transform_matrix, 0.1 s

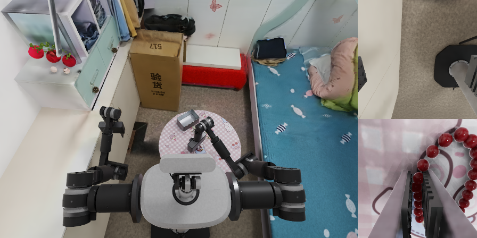R 402 -105 12, 0 0 -100, 71 -71 0, 8. L 472 434 91, -3 1 -100, -2 -100 -1, 80. Camera -138 34 1293, 52 -2 -85, -2 -100 1
right matrix: 0.706 0.709 -0.002 0.402 0.709 -0.706 0.000 -0.105 -0.001 -0.001 -1.000 0.012; gripper: 0.008
left matrix: 0.999 -0.016 -0.028 0.472 -0.016 -1.000 0.008 0.434 -0.028 -0.008 -1.000 0.091; gripper: 0.080

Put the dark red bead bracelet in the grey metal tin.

right gripper: 0.000
left matrix: 0.999 -0.017 -0.027 0.474 -0.017 -1.000 0.008 0.434 -0.027 -0.007 -1.000 0.092
